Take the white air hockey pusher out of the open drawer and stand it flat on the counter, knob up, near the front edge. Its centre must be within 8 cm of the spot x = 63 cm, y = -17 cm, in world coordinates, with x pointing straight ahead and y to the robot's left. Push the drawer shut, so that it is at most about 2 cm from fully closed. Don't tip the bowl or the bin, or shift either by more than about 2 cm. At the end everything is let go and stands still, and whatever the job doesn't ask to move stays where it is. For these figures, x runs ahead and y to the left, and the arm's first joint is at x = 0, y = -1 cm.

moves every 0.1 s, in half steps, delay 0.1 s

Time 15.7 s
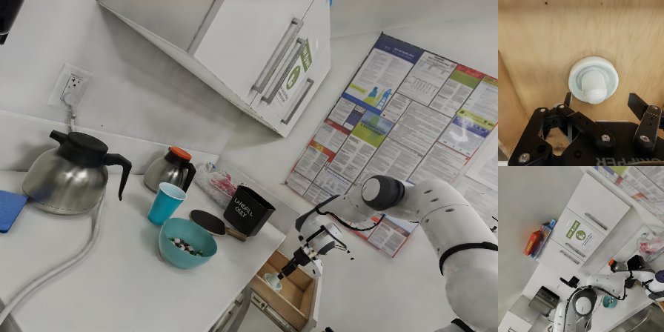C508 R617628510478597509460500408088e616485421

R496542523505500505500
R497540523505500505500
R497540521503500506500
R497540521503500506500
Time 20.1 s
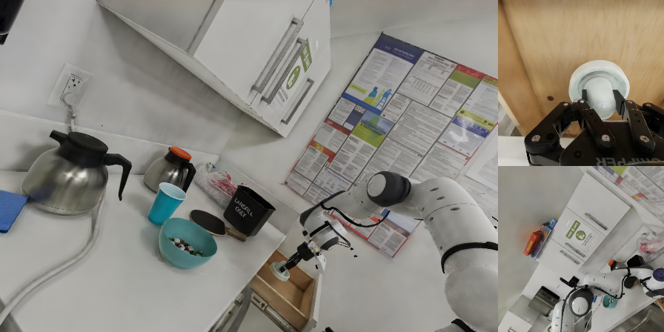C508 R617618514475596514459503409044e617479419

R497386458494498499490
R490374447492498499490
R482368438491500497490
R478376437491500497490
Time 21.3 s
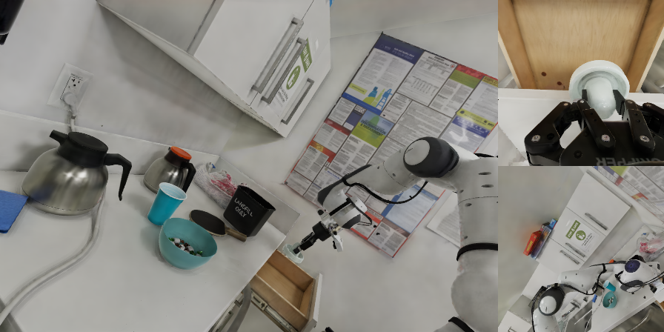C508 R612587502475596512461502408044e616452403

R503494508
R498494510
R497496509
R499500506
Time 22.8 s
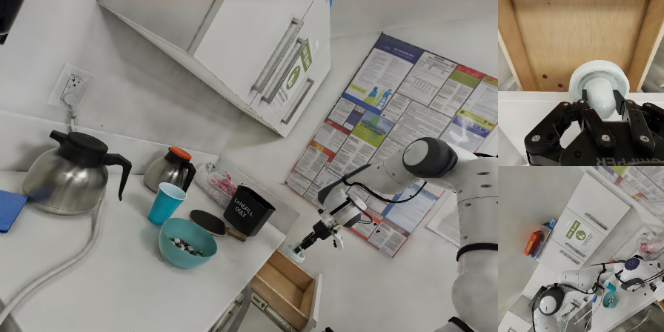C508 R613587502476596511460501408044e616452403

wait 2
R481500493
R459500486
R436500478
R421500472
R418500466
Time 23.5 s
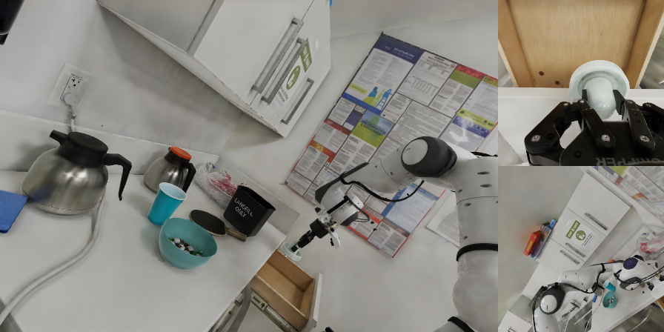C508 R607587502476596510461500408044e614452403

R420498466
R423496463
R425492463
R427490463
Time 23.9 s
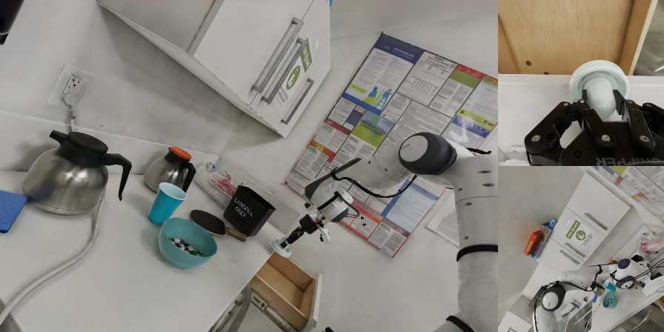C508 R593588498476597510461499408044e609452401

R427488461
R427486461
R429486461
R452486467
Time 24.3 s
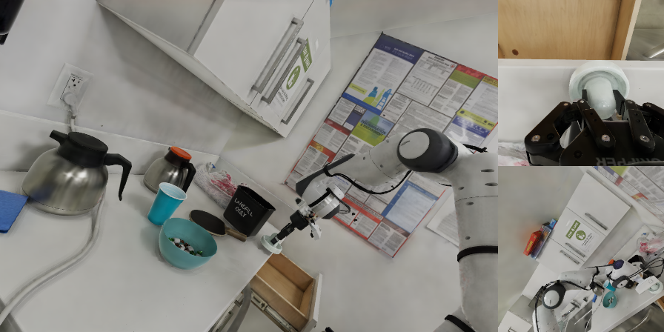C508 R581588495476597510461499408044e605452399

R461494470
R469502472
R472506474
R480506479
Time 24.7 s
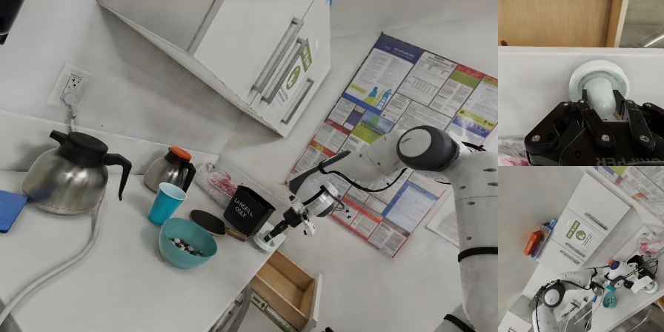C508 R573589492476597510461499408044e602452397

R489512483
R496518488
R501522492
R501524494
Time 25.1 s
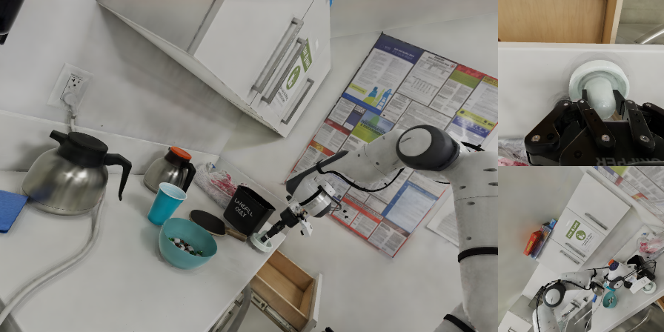C508 R570590490476597510461499408044e601452397

R499522494
R497520496
R496520499
R496514501
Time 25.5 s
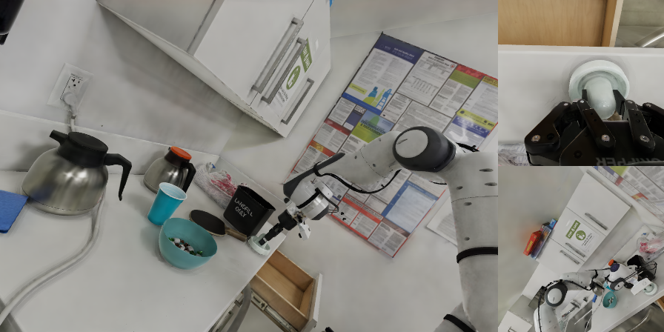C508 R570594489477597509461500408044e600454398

R498508502503504504490
R499504504503504504490
R499504504503504504490
R499504504503504504490
R499504504503504504490
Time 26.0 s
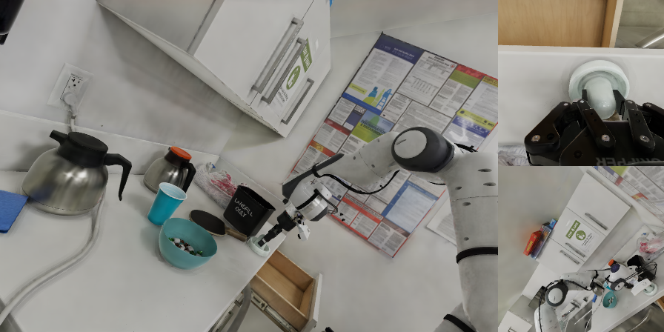C508 R570595489477597509461500408044e600454398

R499504504503502504540
R500502502502500502540
R500502500502500502540
R500502500502498500536
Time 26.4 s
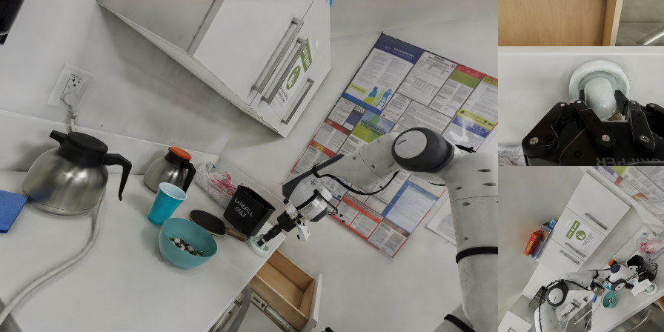C508 R570595489476597511459500409056e601455399

R500500498502496500527
R502500498500496500517
R502498498500498500508
hold
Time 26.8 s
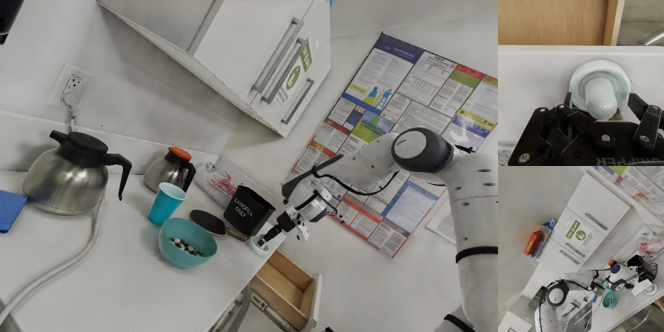C508 R570595489476596511460501408088e601455399

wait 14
R511474494
R522450488
R544434483
R561426476
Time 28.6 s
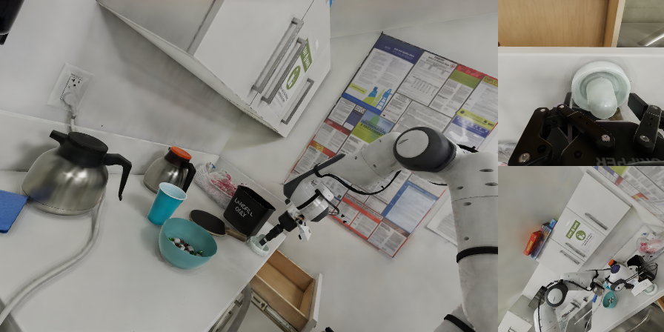C508 R571593490476596512459501409088e602453398

R579446473
R589468472
R595494475498496500500
R596512479
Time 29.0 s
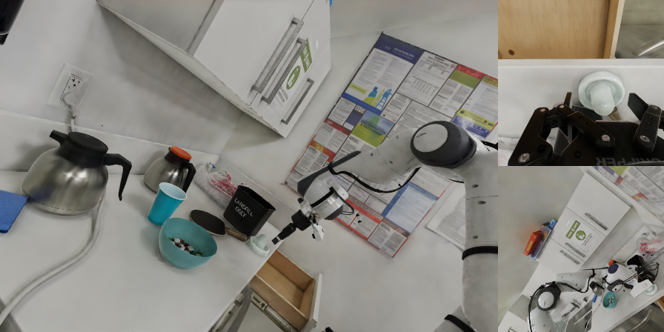C508 R582585488475596513459501409088e607447394

R592518481
R585520485501498504500
R579518488501498506500
R580516492503498506500
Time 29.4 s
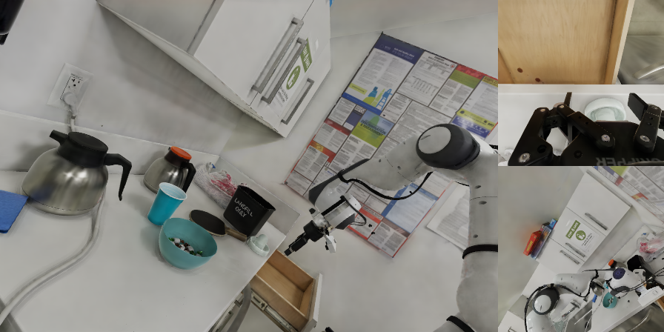C508 R598589485475596512459501409088e613446396

R582514493503498506500
R580514494503498508500
R580516494503498508500
R580518494503498508500
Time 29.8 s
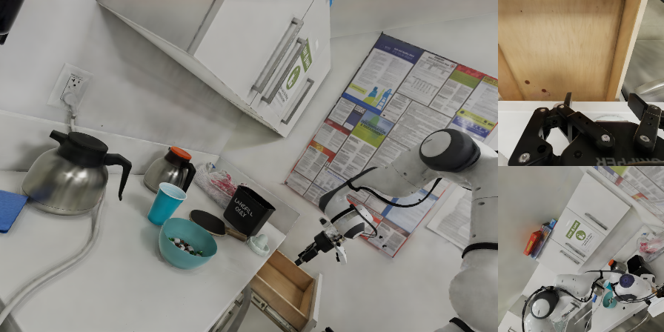C508 R612592484473595513459501409088e620446398

R580520495503498508500
R581522497503498506500
R581524499501498506500
R581528499501498506500
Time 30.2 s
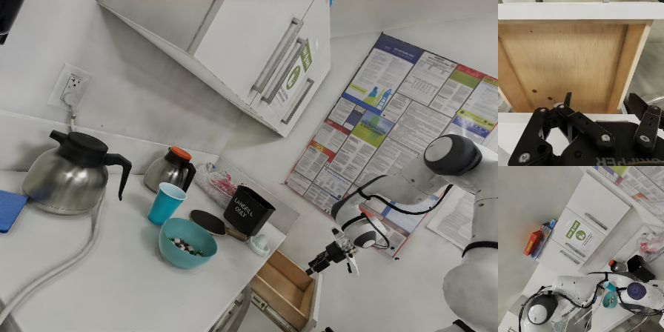C508 R626594482470594514459501409088e626446399

R581532501501498506500
R584532505503498508500
R584534509503498508500
R587534513503498508500
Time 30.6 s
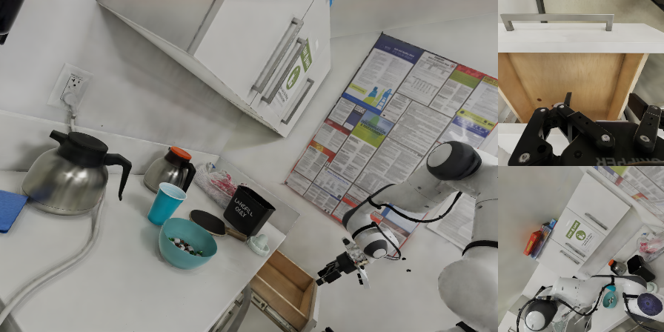C508 R640596479468593515459501409088e633447401

R587534513503498506500
R589534514503498506500
R589538514
R589540514501498506500
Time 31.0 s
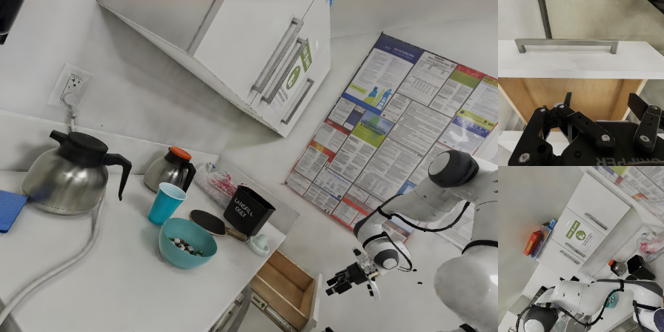C508 R653599478465592516460501409088e640450403

R589548514
R589554512501498506500
R583566513
R579576512
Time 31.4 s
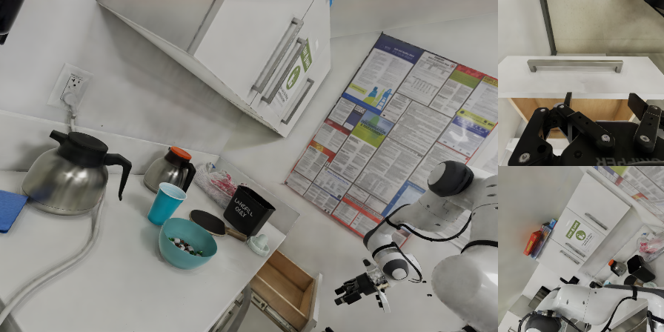C508 R666604478463591517459501409088e646455406

R565588514501498504500
R553598516
R533608519
R520614521
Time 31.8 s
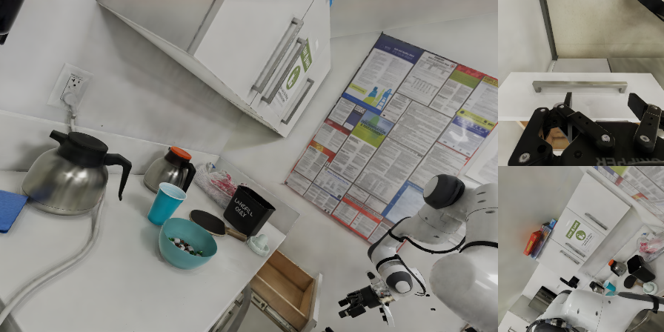C508 R676614477462591517459500409088e652463411

R506618523
R502620524
R492610530
R487600532
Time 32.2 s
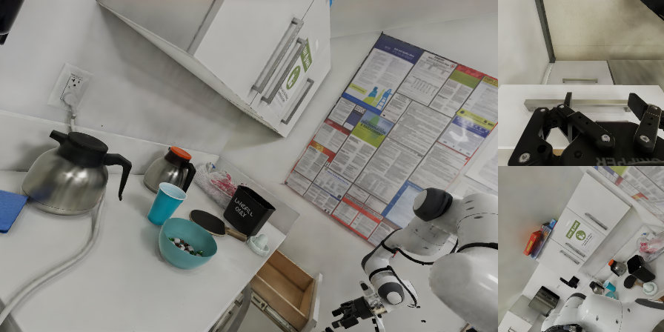C508 R676628477460590516460499408088e655474416

R472578539
R460558543
R450540544
R446526545e484526513
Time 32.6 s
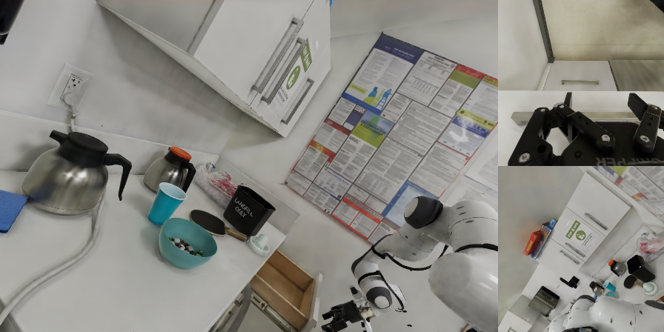C508 R671637480459590517461499408088e656481419

R442520542e480520511
R441518540
R430518541
R412516546
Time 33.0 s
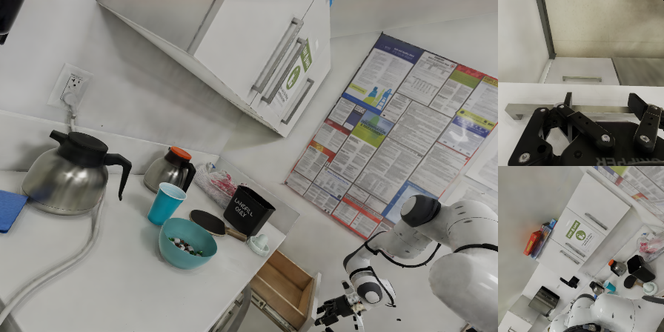C508 R663637485460590518461501408088e653482420

R401516552
R393516555
R390516558
R392516558
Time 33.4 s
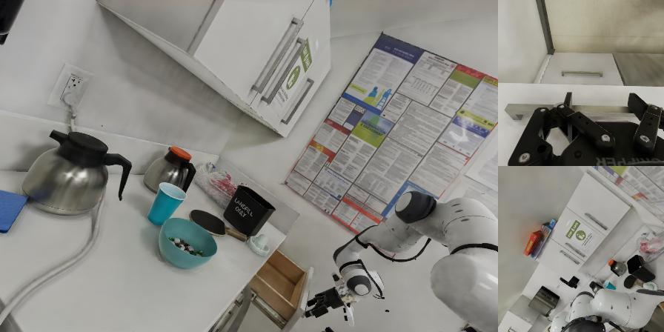C508 R652637490461590517461501408088e648483421

R393516555
R397516555
R397516555
R397516555
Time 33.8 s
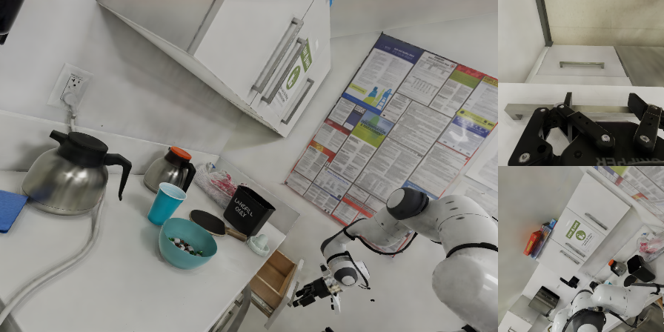C508 R638637495460590517462500408088e641484423

R397516555
R396514557
R396514557
R396514557
